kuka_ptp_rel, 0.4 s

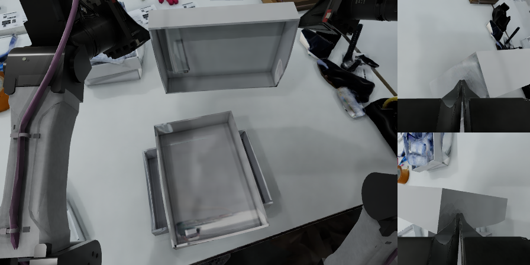R joints -21 114 139 -61 -35 19, 478 -297 370, 82 31 -49, -5 -81 -59, 0. L joints -13 125 139 -35 27 -25, 549 10 351, 71 -63 -31, -41 -73 55, 0. Camera 112 20 703, 46 -13 -88, -27 -96 0

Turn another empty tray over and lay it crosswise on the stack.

R: PTP_REL {A1 -0.70, A2 -14.93, A3 -22.49, A4 12.01, A5 -2.33, A6 -0.41}
L: PTP_REL {A1 0.30, A2 -9.39, A3 -8.11, A4 -6.19, A5 -0.32, A6 -0.73}
